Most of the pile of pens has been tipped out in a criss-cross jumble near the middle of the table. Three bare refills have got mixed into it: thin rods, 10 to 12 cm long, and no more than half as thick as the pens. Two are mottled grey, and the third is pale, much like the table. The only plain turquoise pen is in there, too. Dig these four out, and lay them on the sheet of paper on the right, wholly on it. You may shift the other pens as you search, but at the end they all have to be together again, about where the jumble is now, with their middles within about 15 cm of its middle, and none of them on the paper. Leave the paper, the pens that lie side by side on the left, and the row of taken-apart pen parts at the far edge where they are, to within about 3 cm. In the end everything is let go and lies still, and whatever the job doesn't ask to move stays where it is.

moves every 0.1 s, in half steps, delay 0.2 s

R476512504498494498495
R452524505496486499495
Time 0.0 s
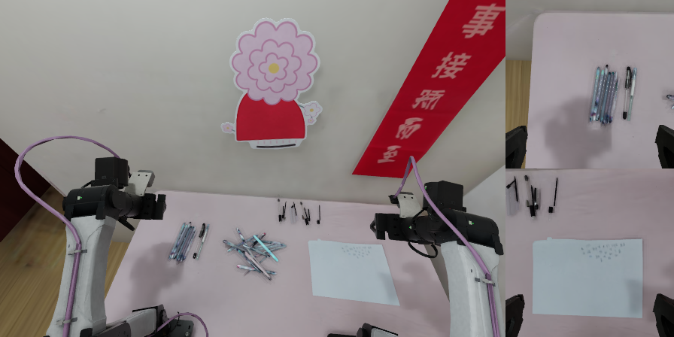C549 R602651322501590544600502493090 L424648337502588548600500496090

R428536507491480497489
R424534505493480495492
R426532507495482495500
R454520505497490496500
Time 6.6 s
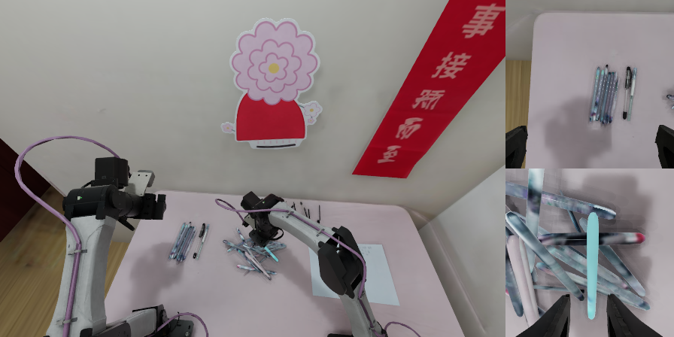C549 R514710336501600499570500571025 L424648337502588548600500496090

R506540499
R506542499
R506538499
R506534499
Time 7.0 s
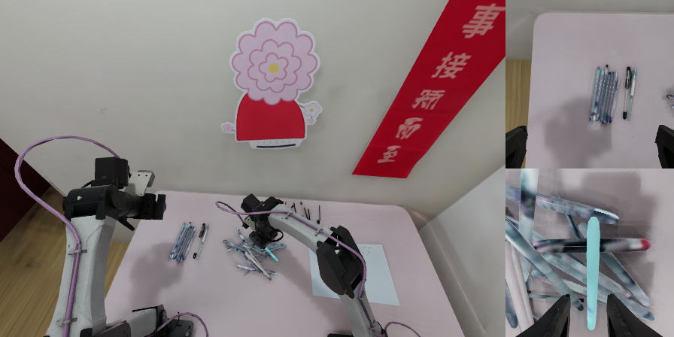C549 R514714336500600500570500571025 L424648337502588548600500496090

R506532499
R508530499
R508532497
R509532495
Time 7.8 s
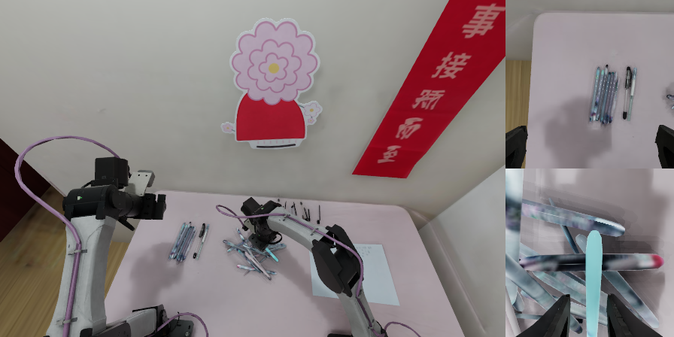C549 R514718336500600500570500571025 L424648337502588548600500496090

R509516495
R509516495
R509516495
R511516494
R511516494
R511516494
R511516494
R511516494
R511516492
R511522492
R511528494
R511526494
R509522495
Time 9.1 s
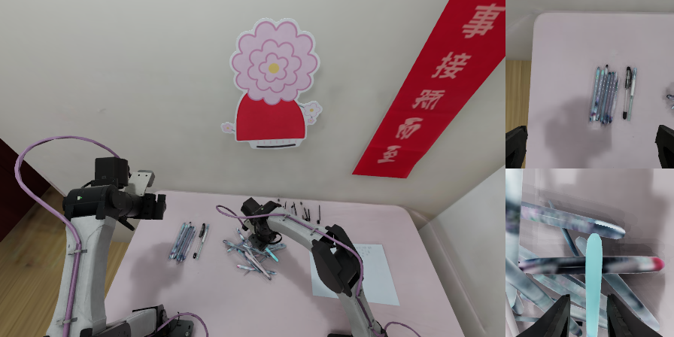C549 R514719336500600500570500571025 L424648337502588548600500496090

R509518495
R509516495
R511516494
R511516494
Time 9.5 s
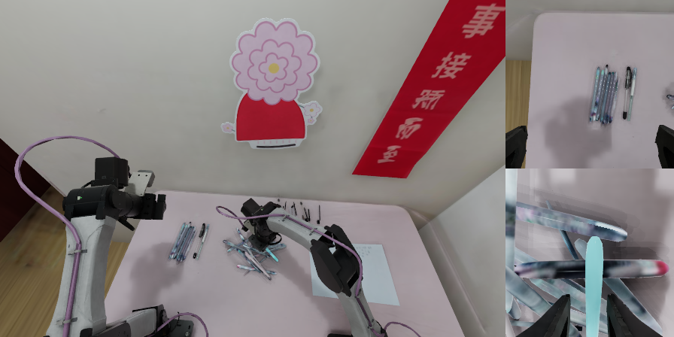C549 R514720336500600500570500571025 L424648337502588548600500496090

R511516494
R511516494
R511516492
R511516492
R511516492
R511516494
R511514494
R509512495
R507510495
R508512497
R508510497
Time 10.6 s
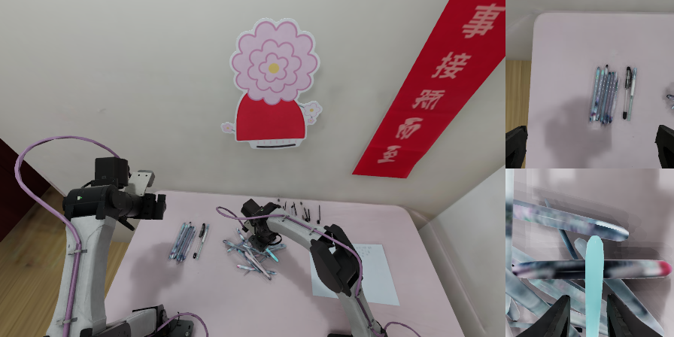C549 R514720336500600500570500571025 L424648337502588548600500496090

R507510495
R507510495
R507512495
R507512495
R507512495
R508510497
R508510497498502498495
R507510495498502498495
R507510495498502498490
R509510495497502496490
R511510494497502496491
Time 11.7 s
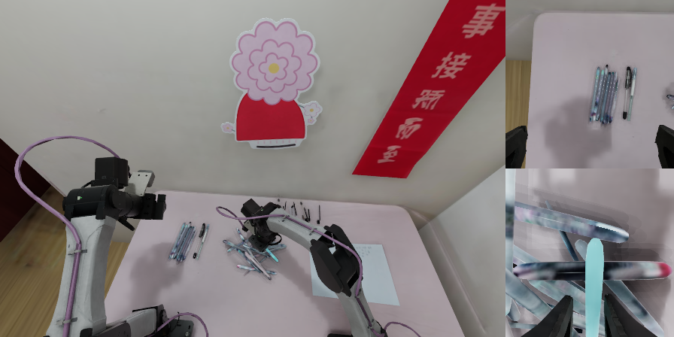C549 R514720336499600501570500571018 L424648337502588548600500496090

R513510492495502497493
R513510490495502495495
R512512488495502495495
R512510488495502495495
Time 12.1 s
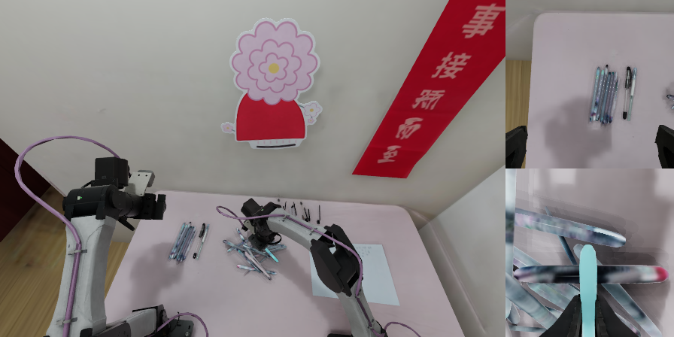C549 R513720337499600501570500571007 L424648337502588548600500496090

R513512490495502495495
R515512490495502495505
R515512490495502495500
R513512490495502495500
R513512490495502495500
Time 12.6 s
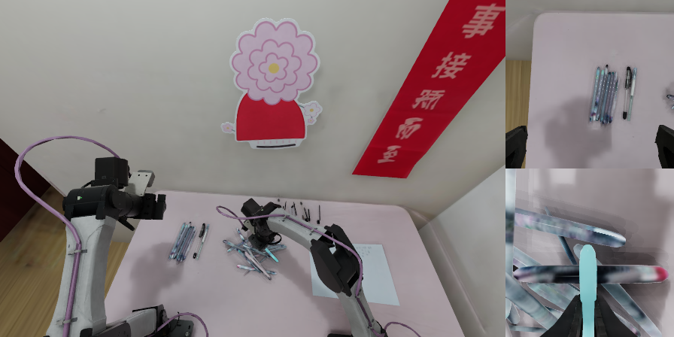C549 R513720337499600501570500571007 L424648337502588548600500496090

R513512490495502495500
R513502490495502495500
R513492490495502495500
R515478490495502495500
R517466489495502495500
R519436489495502497500
R516406496
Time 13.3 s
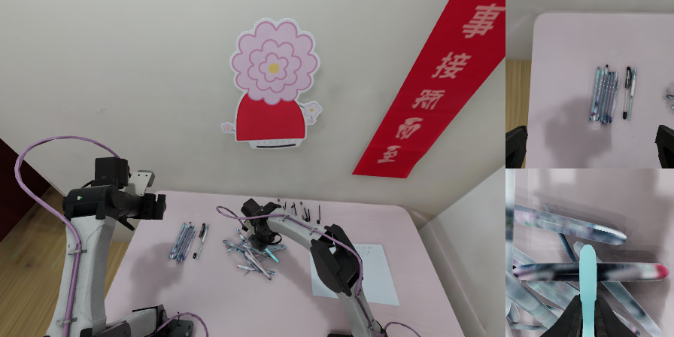C549 R515720336500600499570500571007 L424648337502588548600500496090

R534392499502508502500
R554382498505514503500
R577404490503522504500
R591434484500528502500
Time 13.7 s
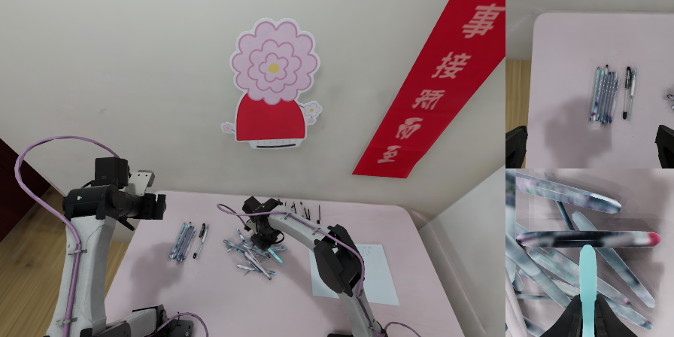C549 R520710335502600497572500569007 L424648337502588548600500496090

R597466475496530501500
R568478482498524500500
R561476487502524502500
R562472493507526505500
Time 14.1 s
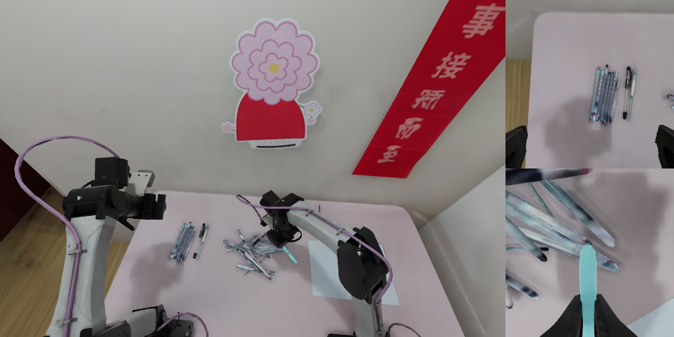C549 R535708331504600492581501558007 L424648337502588548600500496090

R575470489507530505500
R561468499507526505500
R561472503509526505500
R563478499507526503500
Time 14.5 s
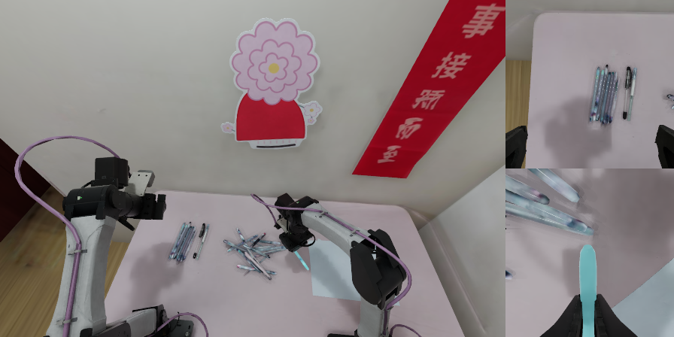C549 R547707329504599490588501547007 L424648337502588548600500496090

R577480486505528503500
R560476495507524503500
R562474497509524503500
R564478496509524503500
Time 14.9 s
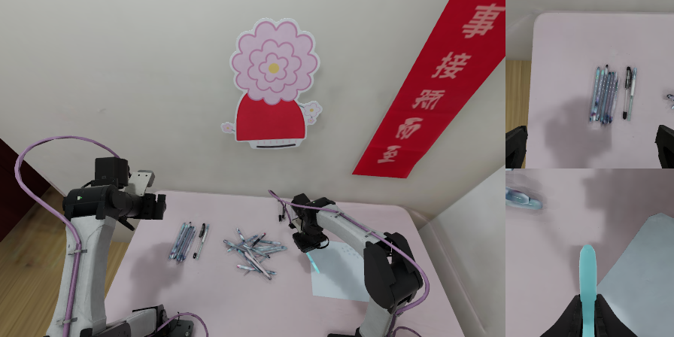C549 R557708326503599487593502536007 L424648337502588548600500496090

R577480488506528501500
R564480494506524501500
R564480494506522501500
R568482494506522499500
